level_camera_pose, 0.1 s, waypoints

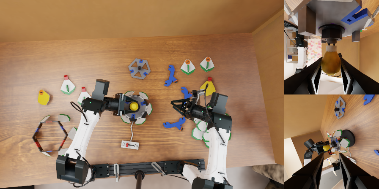R 163 886 64, -82 48 33, 36 86 -36, 36. L -28 920 57, 90 43 -8, 9 -1 100, 40. Camera 1115, 1 99 12, 100 -1 0
R541722266418548533536586464036 L493730264590543492509499600040

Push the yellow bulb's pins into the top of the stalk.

R541722266418548532536586464036 L492736264588547492508503600000
